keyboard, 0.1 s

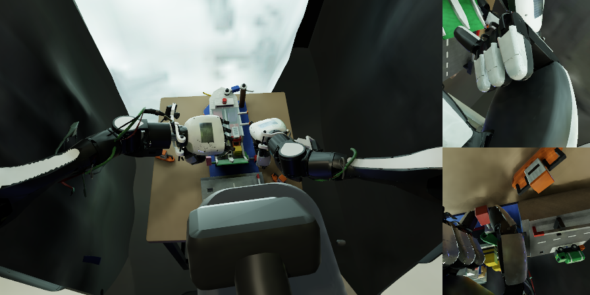R 121 743 400, -55 82 -13, 9 -10 -99, 17, tips 44 94 64, 45 51 70, 22 75 5, 35 74 -9, 46 75 -28. L -23 659 361, 22 91 -36, 97 -17 18, 22, tips 39 -97 71, 39 -49 73, 22 -73 14, 35 -74 -2, 50 -73 -16. Camera 765, 1 86 51, 100 -1 0

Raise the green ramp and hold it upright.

R> x17 L> d4 r1 s7 i3 z6
